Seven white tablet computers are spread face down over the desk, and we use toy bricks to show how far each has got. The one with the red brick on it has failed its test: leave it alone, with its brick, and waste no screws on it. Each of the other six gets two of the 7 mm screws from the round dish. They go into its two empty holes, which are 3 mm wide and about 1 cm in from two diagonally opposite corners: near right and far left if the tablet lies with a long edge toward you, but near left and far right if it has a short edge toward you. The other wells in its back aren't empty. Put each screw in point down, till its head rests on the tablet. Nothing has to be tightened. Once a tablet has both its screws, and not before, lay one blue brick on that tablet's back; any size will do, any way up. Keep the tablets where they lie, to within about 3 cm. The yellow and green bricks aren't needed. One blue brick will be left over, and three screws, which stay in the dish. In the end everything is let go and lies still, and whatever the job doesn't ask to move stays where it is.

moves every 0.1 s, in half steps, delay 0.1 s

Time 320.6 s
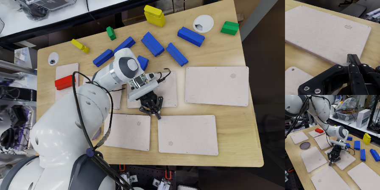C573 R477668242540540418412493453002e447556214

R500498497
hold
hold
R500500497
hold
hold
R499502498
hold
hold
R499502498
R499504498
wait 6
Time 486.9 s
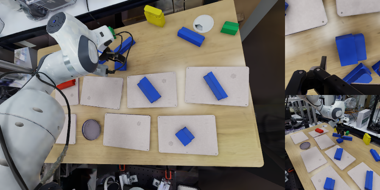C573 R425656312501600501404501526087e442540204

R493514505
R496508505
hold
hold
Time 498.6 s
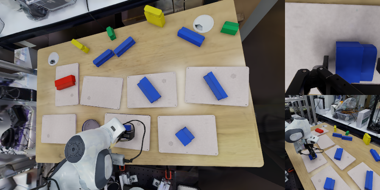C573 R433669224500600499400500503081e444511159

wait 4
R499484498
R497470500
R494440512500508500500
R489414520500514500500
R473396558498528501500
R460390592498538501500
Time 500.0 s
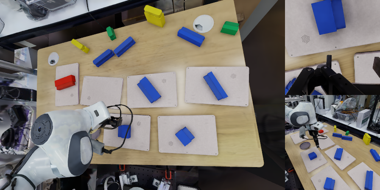C573 R424645251501600503406499533072e443511158

R432498675491542501500
R432510678490542502500
R430516679490540502500
R426518677490538502500
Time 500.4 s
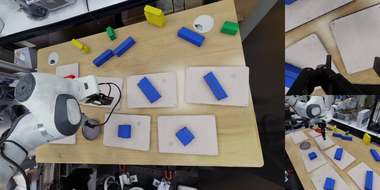C573 R417644274500600503414498550073e443517174

R427520674491538501500
R429522673493538500500
R431526666492538499500
R433530662492538499500
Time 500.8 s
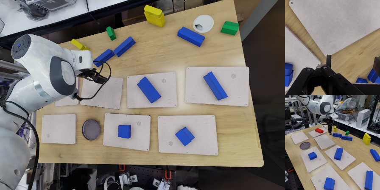C573 R408645298499600502426498567073e440529193

R437536647492536499500
R441540632494534499500
R451544603494528499500
R456542580494524499500
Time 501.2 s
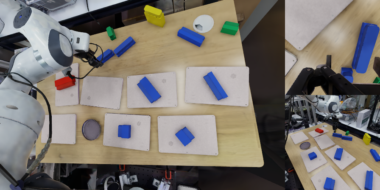C573 R402649317499600501440498580073e436545206

R462540554494516499500
R467536536496512498500
R469528519497508500500
R473522507
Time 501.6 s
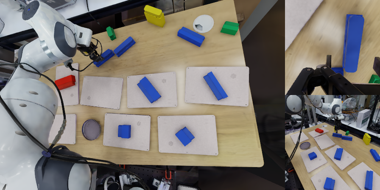C573 R400656325500600501448499585073e433557213

R476514500
R478510496
R478504493
R478502493
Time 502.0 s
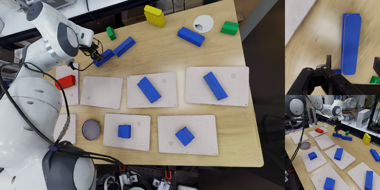C573 R400657325500600501448499586073e432559213

R477500492
R477500492
R477500492
R480502492
R484500494
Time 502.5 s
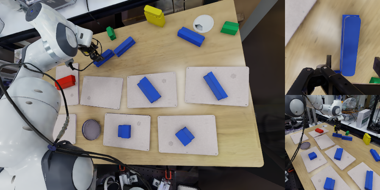C573 R398657325500600501448500585073e431560214

R493500497
hold
hold
hold
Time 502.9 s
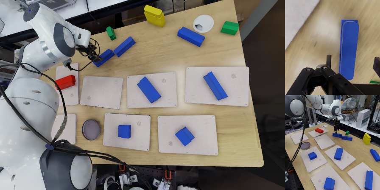C573 R397657325500600500448500585073e430560214

hold
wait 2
R500508497498496501492
R502514499498496501492
R502536499498496501494
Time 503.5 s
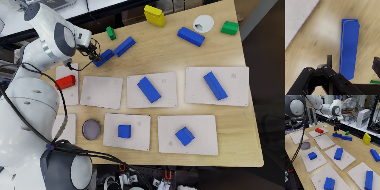C573 R398658324500600500447500585064e430561214

R500554500
R498560501
R496560508
R495548511
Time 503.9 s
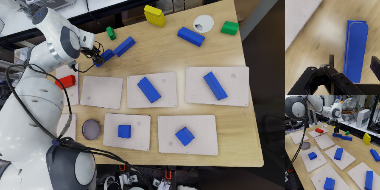C573 R398666323501600497447503584065e430564215

R495536513
R495524513506498501500
R495516513506498501500
R495512513506498501500
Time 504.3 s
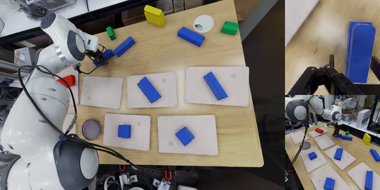C573 R398670323500600497446503584065e430567216

R495510513506500501500
R496506512506500501500
R496504512506500501500
R495504511506500501460
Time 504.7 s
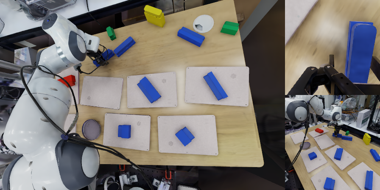C573 R398671323500600497446503584063e430568216

R495502511506500501460
R495502511506500501460
R496504508506500501460
R498502504503500500460
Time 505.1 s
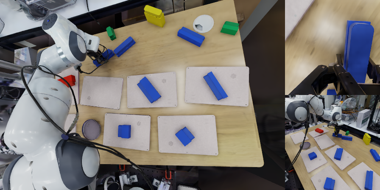C573 R398671324500600499446501584032e430568216

R500502500502500499468
R500502497500500500468
R500502497500500500468
R500502497
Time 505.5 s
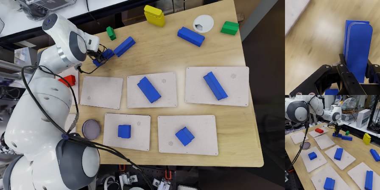C573 R398671325499600500446500584032e430568216

R499502496
R499502496
R499502496
R501502494
R501502494
R501502494
R501502494
R501502494
R501502494
R501502494
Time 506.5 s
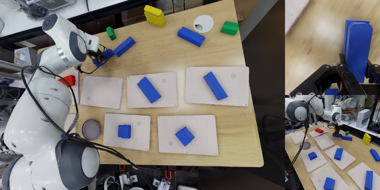C573 R398671325499600500446499584032e430568216

R501502494
R502502496
R502502496
R500502497
R500502497
R500502497
R500490497
R501476494
R490452483499496498490
R480428468499492498490
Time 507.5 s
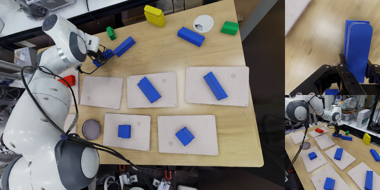C573 R397671323499600499446500584032e429564215

R456412438499488498490
R436400413500484500490
R418406384502482499490
R407416365503482500490
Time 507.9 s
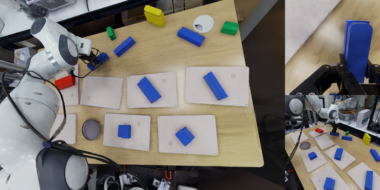C573 R387663312500600497439502580032e427554209

R402430351503484500490
R402440347506486501490
R403448348506486501490
R404452350507486500490
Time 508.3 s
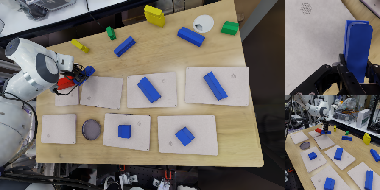C573 R372659291500600496433503575032e423541200

R405454354507486500490
R402456358507488500490
R400460362510486500490
R398464366510486500490
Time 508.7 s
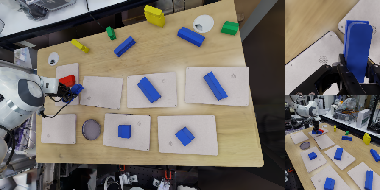C573 R354657263500600495427503569032e419532189

R396468370510486500490
R393472372510486500490
R392476378511486502490
R391482381510484503490
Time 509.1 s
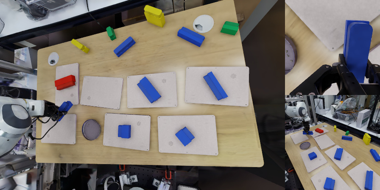C573 R338658240501600495422504563032e415528181

R398488393510486503490
R405494408510486503490
R422498438510488503490
R432504460508488504490
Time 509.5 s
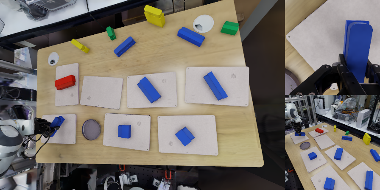C573 R328660223502600496418504557032e411528177

R448510488508492504490
R455514505506494505490
R463512517506498505490
R465508523506498505490
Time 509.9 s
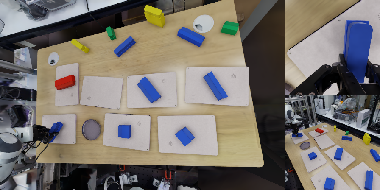C573 R326665218502600496416504554032e408529176

R466500524506498505490
R465494527506500505490
R465488527506500505490
R465486527509500506490
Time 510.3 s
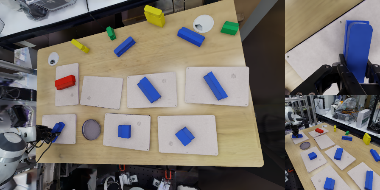C573 R326667217502600496416504553032e407530177

R465484527509500506490
R465484527508500504490
R467484526506500505490
R467484526506500505490
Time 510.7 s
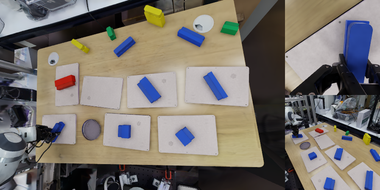C573 R325666218502600497415503553032e407530177

R469486522505500504490
R477490516
R486496508
R494500502
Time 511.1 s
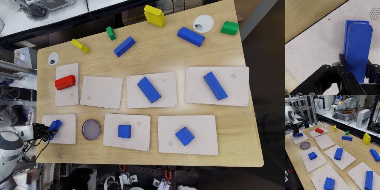C573 R321664221500600500415500553032e407531178

hold
R503500498
R506498498
R506498498
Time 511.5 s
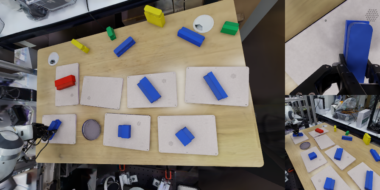C573 R321665221500600499415500553032e406532178

R506498498
R504496499
R504496499
R503496500
hold
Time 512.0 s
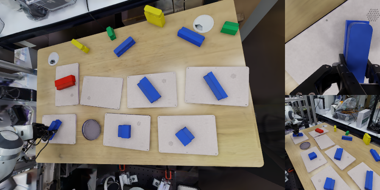C573 R321665221500600499416501554032e407532178

hold
R502502499
R502506499
R502510499
R502516499
R502518499
R500522497
R499520498
R498518501
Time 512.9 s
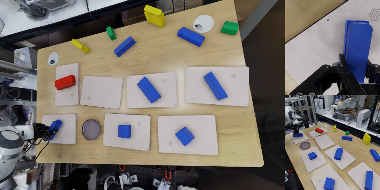C573 R322666220501600499415502553032e406532179

R497516502
R497514502
R495514503502502503526
R495512503502502503526
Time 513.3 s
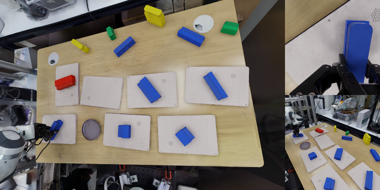C573 R322667220501600498415502553032e406532179

R495512503502500503526
R495512503502500503518
R494512502502500503509
R494510502
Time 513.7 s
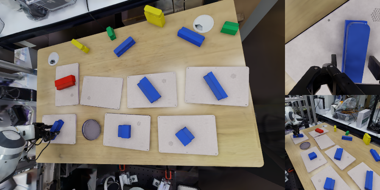C573 R322667220501600499415501553058e406533179

R498510501
R500506500
hold
hold
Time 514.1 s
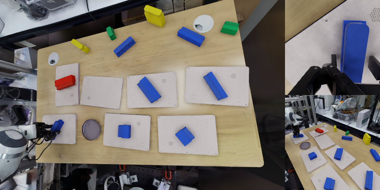C573 R321669221500600499415500553058e405533179

hold
R502496499
R503496500
R503496500
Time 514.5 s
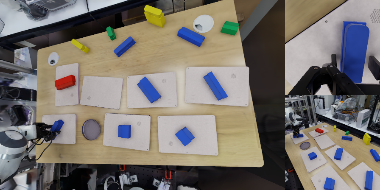C573 R321669221500600500415500553058e405533179

R503496500
R503496500
R503496500
R502496499
R502496499
R502496499
R502496499
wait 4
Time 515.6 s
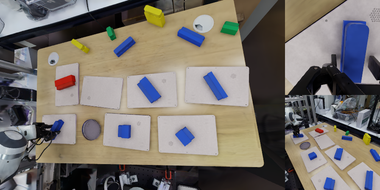C573 R321668221500600500415500553058e406532178

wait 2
R500486500
R501474502
R511446512498504501500
R525424522497506500500
R559414552497510500500
R585412575496510498500
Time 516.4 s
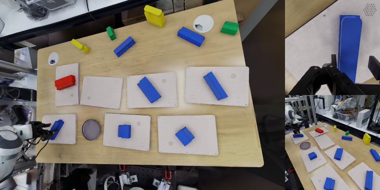C573 R324658227499600502418498557058e410528177

R610428601496510498515
R624444613494510499515
R629460620494510499512
R629472620494510502500
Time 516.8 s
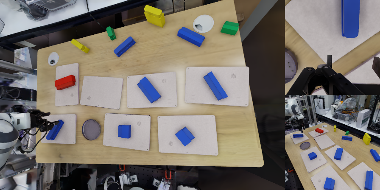C573 R340650243500600503421498562073e418524177

R623480619494508502500
R620484618494506502500
R617486621494506502500
R612488624494506502500
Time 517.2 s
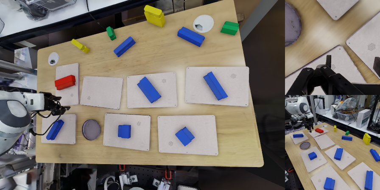C573 R361647263501600504425498566073e425523180

R608490629492506503500
R606498633493506505500
R604506640493506505500
R603516643493506505500
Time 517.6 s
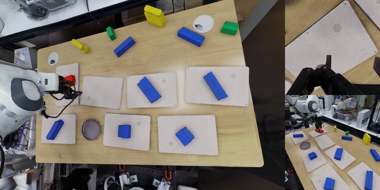C573 R384643284501600505430497571073e430525186

R600520645493506505500
R599524648493508505500
R598528649493508505500
R597530652493506505500
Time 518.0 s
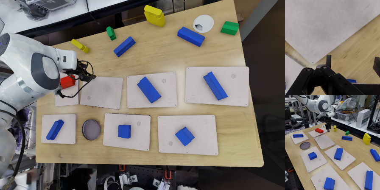C573 R401643302502600505434498575073e434531194

R593536650493506507500
R592540648495506506500
R581546636495506506500
R569550622495506506500
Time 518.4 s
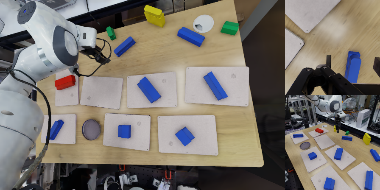C573 R419645320503600505438498578073e437543205

R546554600496504508500
R529554582497504507500
R513554560497502507500
R503550542497500507500
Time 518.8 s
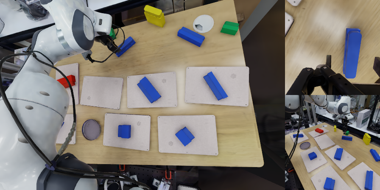C573 R427650332502600504442498581073e440555213

R495544528496498508500
R494538519495498506500
R493532515496498505500
R492528510496498505500
